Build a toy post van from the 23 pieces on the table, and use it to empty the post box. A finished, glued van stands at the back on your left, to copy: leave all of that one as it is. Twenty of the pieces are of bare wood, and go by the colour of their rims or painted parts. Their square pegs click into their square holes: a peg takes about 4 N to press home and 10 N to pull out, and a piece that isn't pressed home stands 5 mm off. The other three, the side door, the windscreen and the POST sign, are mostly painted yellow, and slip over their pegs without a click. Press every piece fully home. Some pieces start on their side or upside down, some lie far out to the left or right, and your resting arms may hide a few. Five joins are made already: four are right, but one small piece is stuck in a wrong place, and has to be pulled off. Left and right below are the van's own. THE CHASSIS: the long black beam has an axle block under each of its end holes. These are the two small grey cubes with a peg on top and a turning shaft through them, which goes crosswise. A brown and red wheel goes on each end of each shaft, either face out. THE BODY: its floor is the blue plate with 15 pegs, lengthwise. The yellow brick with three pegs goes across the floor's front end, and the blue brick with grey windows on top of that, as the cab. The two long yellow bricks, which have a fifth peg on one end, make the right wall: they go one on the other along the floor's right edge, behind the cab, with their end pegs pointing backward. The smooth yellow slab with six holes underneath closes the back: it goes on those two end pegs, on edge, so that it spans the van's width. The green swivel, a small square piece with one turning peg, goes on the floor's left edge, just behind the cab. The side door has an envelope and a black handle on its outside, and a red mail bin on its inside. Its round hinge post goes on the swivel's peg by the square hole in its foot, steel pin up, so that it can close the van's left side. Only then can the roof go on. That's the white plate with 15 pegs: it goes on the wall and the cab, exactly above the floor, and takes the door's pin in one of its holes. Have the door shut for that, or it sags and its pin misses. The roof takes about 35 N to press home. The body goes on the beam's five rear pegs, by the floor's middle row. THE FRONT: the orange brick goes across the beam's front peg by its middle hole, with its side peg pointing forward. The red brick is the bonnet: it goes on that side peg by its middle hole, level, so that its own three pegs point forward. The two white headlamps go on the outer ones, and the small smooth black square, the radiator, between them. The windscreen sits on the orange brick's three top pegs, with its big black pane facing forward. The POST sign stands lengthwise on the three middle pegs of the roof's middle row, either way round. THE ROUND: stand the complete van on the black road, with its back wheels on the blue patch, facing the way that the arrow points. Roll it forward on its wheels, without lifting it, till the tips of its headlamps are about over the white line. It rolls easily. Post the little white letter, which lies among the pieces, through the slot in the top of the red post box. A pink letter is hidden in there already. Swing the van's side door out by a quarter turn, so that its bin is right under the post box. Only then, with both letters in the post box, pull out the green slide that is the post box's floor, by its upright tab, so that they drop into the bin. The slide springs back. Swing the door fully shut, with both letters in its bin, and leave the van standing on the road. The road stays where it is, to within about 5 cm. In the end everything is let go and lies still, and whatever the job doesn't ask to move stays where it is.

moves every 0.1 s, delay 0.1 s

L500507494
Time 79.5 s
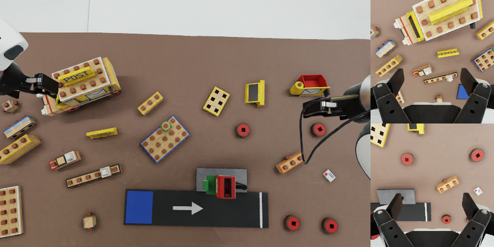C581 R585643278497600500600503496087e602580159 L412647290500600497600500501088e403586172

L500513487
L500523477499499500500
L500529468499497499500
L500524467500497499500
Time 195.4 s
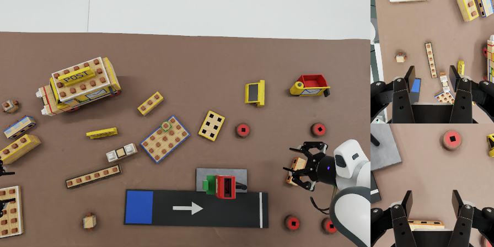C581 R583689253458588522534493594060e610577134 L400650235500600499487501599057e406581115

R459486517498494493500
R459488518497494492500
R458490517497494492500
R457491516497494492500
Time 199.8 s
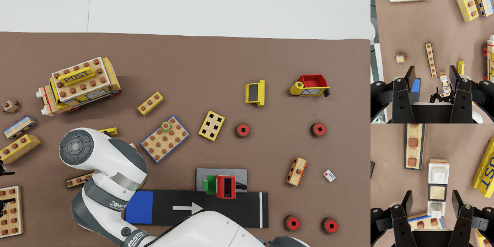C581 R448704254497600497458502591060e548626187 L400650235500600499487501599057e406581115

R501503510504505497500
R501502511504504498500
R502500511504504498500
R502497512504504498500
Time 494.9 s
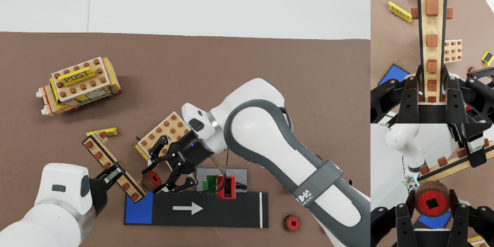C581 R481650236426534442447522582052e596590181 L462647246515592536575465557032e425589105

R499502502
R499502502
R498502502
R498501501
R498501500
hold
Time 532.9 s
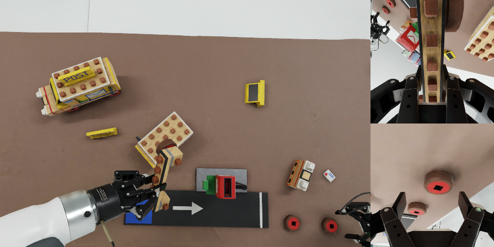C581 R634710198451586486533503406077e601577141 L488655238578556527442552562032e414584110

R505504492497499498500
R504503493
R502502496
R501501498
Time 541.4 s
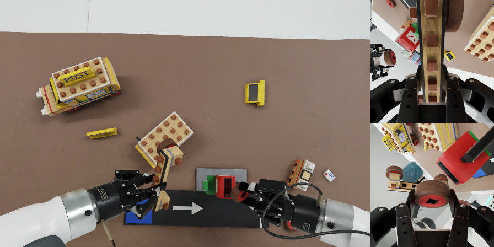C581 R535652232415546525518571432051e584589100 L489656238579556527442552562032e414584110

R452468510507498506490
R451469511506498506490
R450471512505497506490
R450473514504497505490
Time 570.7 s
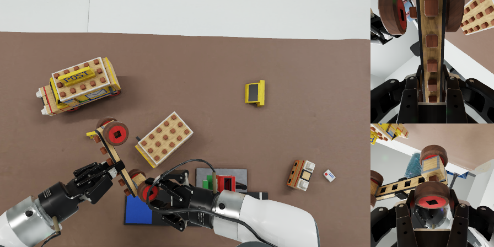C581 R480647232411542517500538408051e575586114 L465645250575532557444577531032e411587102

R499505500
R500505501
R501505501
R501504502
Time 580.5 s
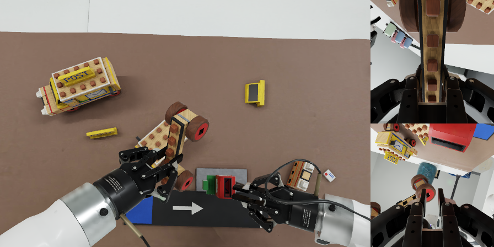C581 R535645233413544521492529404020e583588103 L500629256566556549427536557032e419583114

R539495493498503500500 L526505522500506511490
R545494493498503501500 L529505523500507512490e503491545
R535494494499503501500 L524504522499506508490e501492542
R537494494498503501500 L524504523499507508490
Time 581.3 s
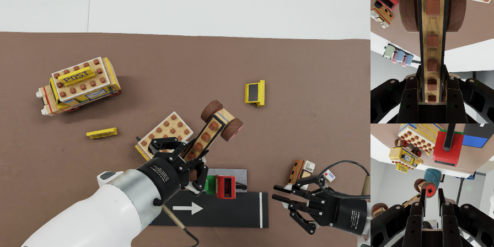C581 R557645232414546523486522404020e583587104 L512632258558568545429515568032e422582125

R537498495498503502500 L522507520499508508490
R543500496497504502500 L524509520499510510490
R534499497498503502500 L520506519498508506490
R535504499498503503500 L519506519497508505490
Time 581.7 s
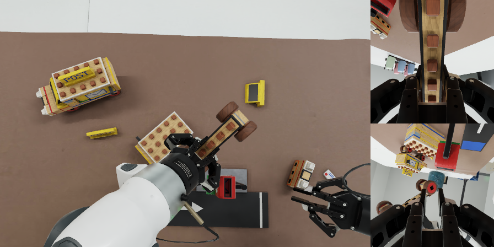C581 R568646231416548526482520404020e583587105 L518635260552574542433505574032e423581133

R536508500497503502500 L518507519497509507490e487499555
R541512500497503503500 L520509519497510508490e463500580
R532508500498501503500 L516502518497508504490
R532512501499501503500 L516496517497509502490e459503574
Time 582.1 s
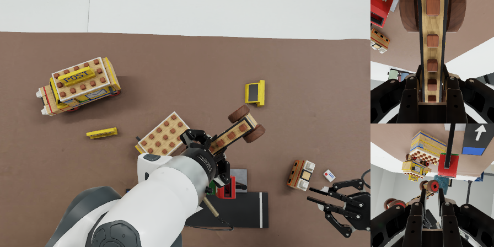C581 R579649231418549528476515404020e584585108 L523643261544581539439495579032e422581143

R532516502499501503500 L515494518496511501490
R536521502499502502500 L516503517496513504490e480512565
R529516502 L514510515495510505490e490512554
R528520503500501502500 L516520515495510507490
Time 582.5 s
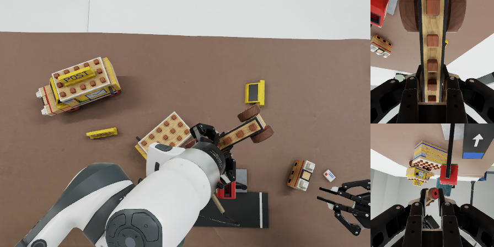C581 R588655231418549529472511404020e586583114 L527641262544582536448491585032e415581155

R527526504500501502500 L514524517496510508490
R530532504500502502500 L513526519497510510490
R524525504 L509520520497507507490
R523529504501502502500 L509522521497507507490e510518538
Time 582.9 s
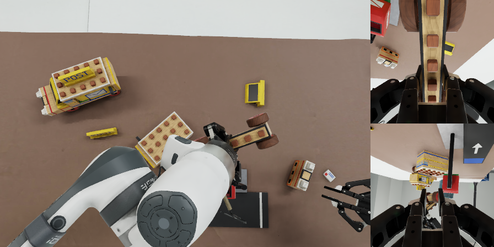C581 R597664231418549530469507405020e590580121 L532647262539587529461487591032e416584165

R522533503500502501500 L507525522497508507490e514519536
R523538503500503501500 L507529522498511510490
R518530502 L506526520498510508490
R519533501501502501500 L507529521498510508490
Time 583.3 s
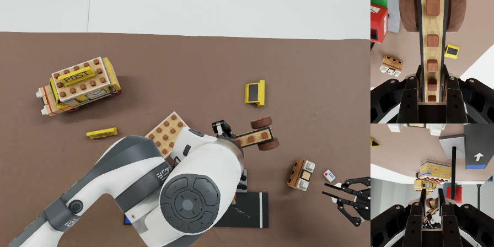C581 R602674231419550531466504406020e596578129 L535652262534590525470486594032e419587171

R520535501501502501500 L506532522498511509490
R522540501501503501500 L506536523497513511490e520527536
R518531500 L505531522497510508490e519524531
R518534500501502502500 L506533523497511509490
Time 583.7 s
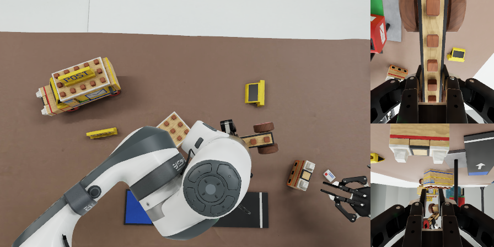C581 R607684232420551532463502407020e601577135 L537658262530593521480485597032e422590176

R519536502501502502500 L507535521497512509490
R521540504502502501500 L506539521497513511490
R517531505502502502500 L504534522498510508490
R516532508503502502500 L506540523497511509490
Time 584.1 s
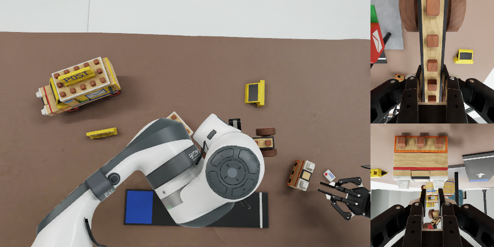C581 R611696230421552532461499408020e608577144 L540665262524596516495485599032e427596181

R516535510503502502500 L506544524497512510490
R516535512503503502500 L506546524496513511490
R509533514504503502500 L509552524496514511490
R503529516504503503500 L510558524495515511490e538556531
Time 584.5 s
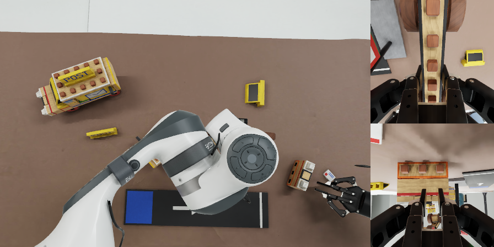C581 R615707230421553532461497408020e615579152 L542673263517598511509488599032e433603186

R500523517505502502500 L509556524495514510490
R495516517505502501500 L508559525495513510490
R492510518505501501500 L507560524495513510490
R490506517504501501500 L506561524496512509490
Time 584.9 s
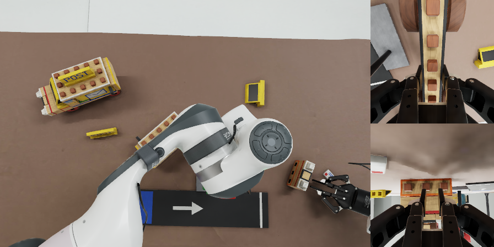C581 R614713231421551533460497408020e620581159 L547685264510599504525493596032e442614191

R492503515504501500500 L502551524497508507490
R496501513504501500500 L499549524498504505490
R498500512505502500500 L495545523498502505490
R499500511505502501500 L491543522499501504490
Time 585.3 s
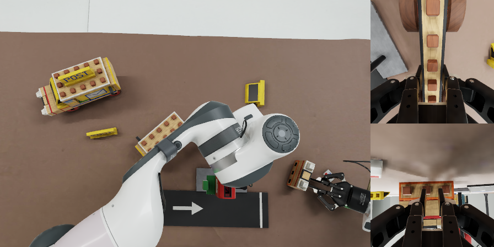C581 R612714232420551532461497408020e620581160 L551695265507600501533497594032e449624194

R499500511505502501500 L489536521499501504490
R499500511504502501500 L488535519500500504490
R499500508503501500500 L487533519500499504490
R499501506 L487533519501499504490
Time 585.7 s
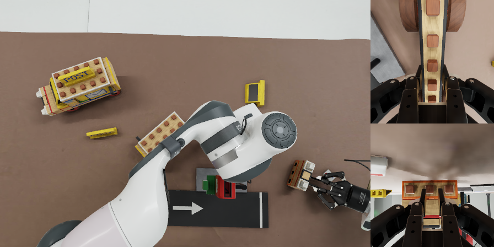C581 R612714234421550534460499409020e620582160 L552699265506600500534498594032e450628194

R500500504 L488531519501499503490
R500500502 L488531519501499503490
L488532519501499503490
L488532519501499503490
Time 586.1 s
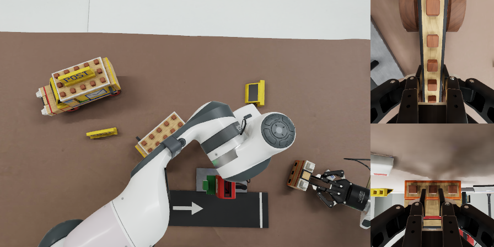C581 R612714235421550535460500409020e621582161 L552701265506600500534498594032e451629195

L488532518
L488532518
L488530518
L488528517501499503490
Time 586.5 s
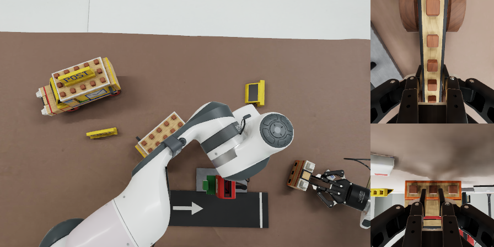C581 R612714235421550535460500409020e621582161 L552704265506600499534499594032e451630195

L487526517501499503490
L487525517501499503490
L487524518501499503490
L487524518501499503490
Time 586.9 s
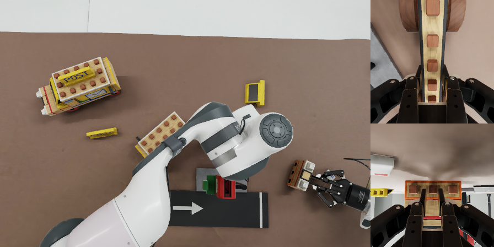C581 R612714235421550535460500409020e621582161 L552704266505600500534498594032e451631195

L490521515
L494515511
L498507507
L500501503
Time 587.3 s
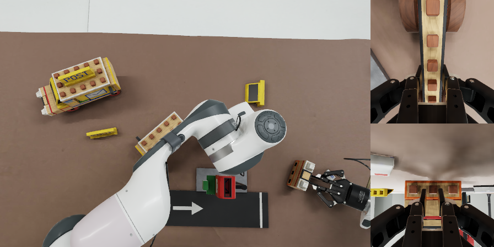C581 R612714235421550535460500409020e621582161 L549710270503600501533498594032e451634196

hold
hold
L500501498
L500501498
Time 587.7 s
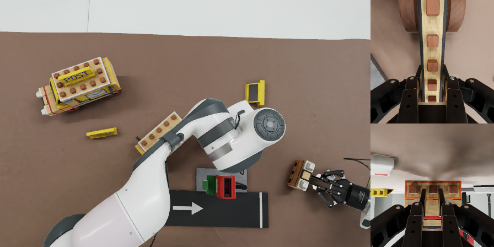C581 R612714235421550535460500409020e621582161 L549710270503600501533498594032e451634197

L500501498
L499501498
L499501498
L499501498
L499501498
L499501498
L499501498
L499501498
L499501498
L499501498
L499501498
L500500499
L500500500
L500500500500500500526
L500500500500500500526
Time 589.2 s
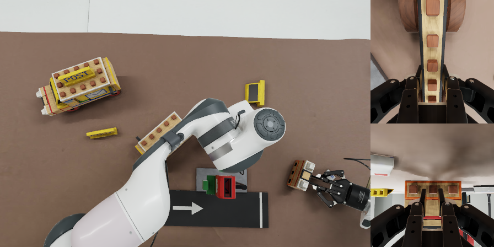C581 R612714235421550535460500409020e621582161 L549710270503600500534498594032e451635197

L500500500500500500526
L501499501501500499518
L502496503501500499506
L502494504
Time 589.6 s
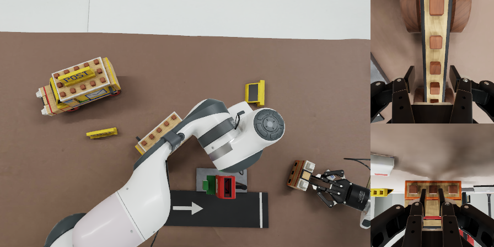C581 R612714235421550535460500409020e621582161 L548712269502600499534500594058e451635197

L502494504
L502494503
L501496502
L501497501
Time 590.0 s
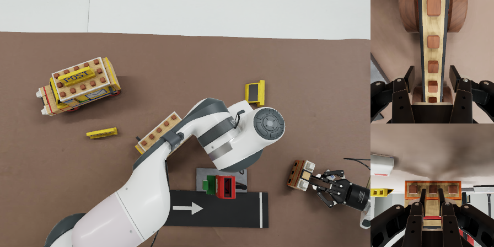C581 R612714235421550535460500409020e621582161 L549710270503600500534499594058e451635197

hold
hold
hold
hold
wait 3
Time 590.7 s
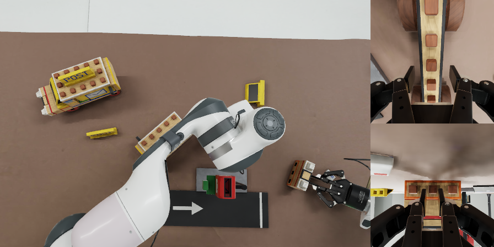C581 R612714235421550535460500409020e621582161 L549710270504600500534498594058e451635197

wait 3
R498502501
R496503502
R494504503
R492505505
R494505505
R495504505
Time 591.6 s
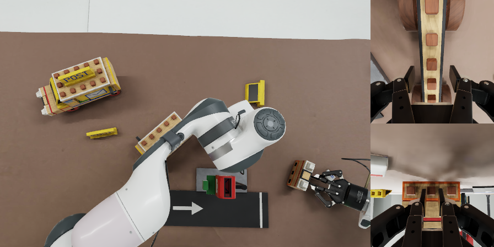C581 R610715235421551534460500408020e620582161 L549710270504600500534498594058e451635197

R498503504
R499502504
R499502504
R499502504
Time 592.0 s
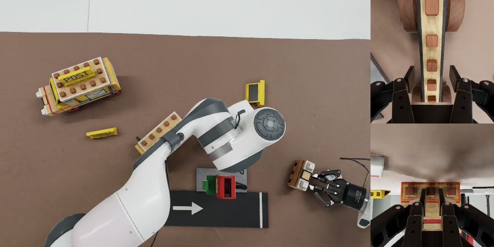C581 R610715235421551534460500408020e620582161 L549710270503600500534498594058e451635197

R499503503
R500503502
R500503502
R501503501
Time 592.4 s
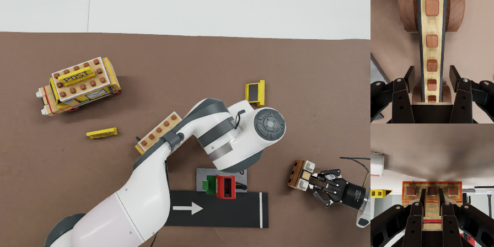C581 R609715236421550535459500409020e620582161 L549710270503600501534498594058e451635197

R501503501
R501502501
R502501501
R502500502
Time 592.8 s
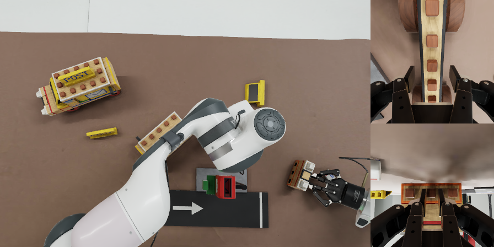C581 R609716236421550535459499409020e620582162 L549710270503600501534498594058e451635197

R502499502
R502499502
R502499501
hold
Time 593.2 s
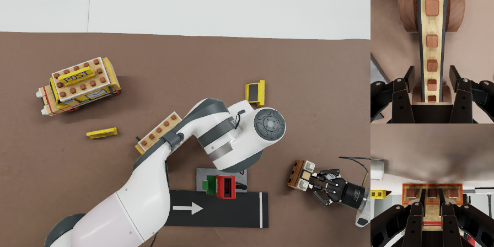C581 R609716236421550535460500409020e621582162 L549710270503600501534498594058e451635197

hold
hold
R500500499500500500479
R500500500500500500479
R499500500500500500480
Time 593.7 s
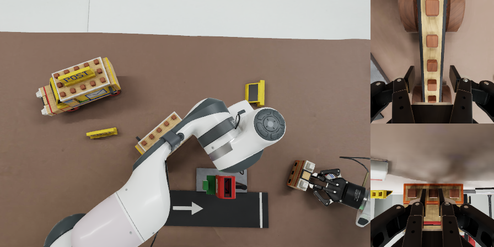C581 R610716236421550535459500409013e621582162 L549710270503600501534498594058e451635197

R499500500500500500487
R499500500500500500487
R499500500500500500487
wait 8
R500490500 L500491500
R500480500 L500481501
R496473502503498498490 L494467500
R492466504507495495490 L488457498
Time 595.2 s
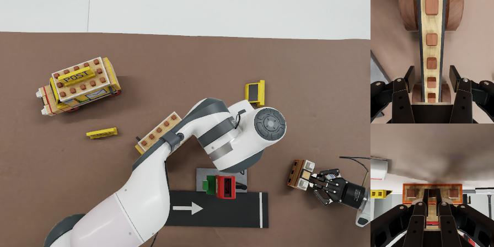C581 R610715237421550535460501408013e620582161 L549707270504600501534498594058e451633196

R491466503507494495490 L485460497
R489470502509492493490 L473466493499499501500
R488475499511491492490 L463475490
R487480497512490491490 L454479486498498501500
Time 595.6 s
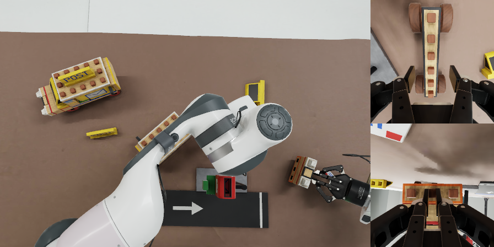C581 R608708240422551536464510407013e616580158 L546696271505600502533497594058e448627195

R488486494508492493490 L462486487
R488488495508492493490 L460486484
R489488496509491492490 L460487481499498501500
R489488498511490490490 L457486479499497501500
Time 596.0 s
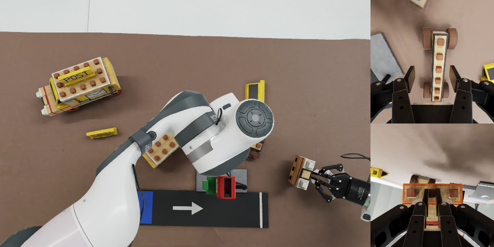C581 R606705241422552535473523406013e613579155 L534691269504600500531498595058e437613194

R491489497508493492490 L467489483
R490489497508492491490 L465488483500497500500
R490488497509492491490 L463487482501496500500
R489488497511490490490 L459486481501496500500
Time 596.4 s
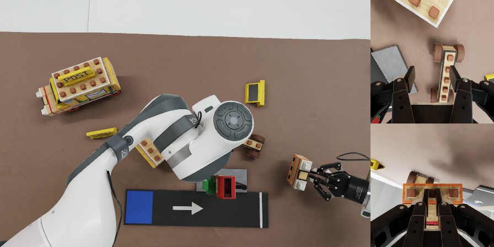C581 R604704242423554534482533407013e611579153 L523688267504600499527500596058e429604190

R491489496508493492490 L468488484501497500500
R491489496509492492490 L466487483501497500500
R491489497510491491490 L465486482501497500500
R490489498511490490490 L461485481501497500500e481469463
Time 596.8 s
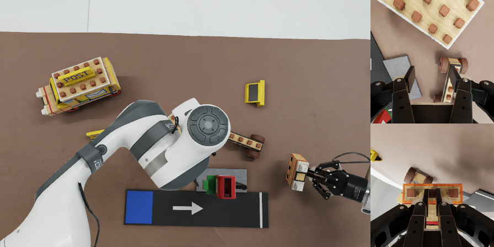C581 R602703243424556533491541409013e610578152 L513685264503600499523500597058e423597185

R492490497508493492490 L470487485
R491490497508492492490 L467486485502500501500
R491489497509491491490 L464485485502500501500
R491489497511490490490 L459485484502499501500
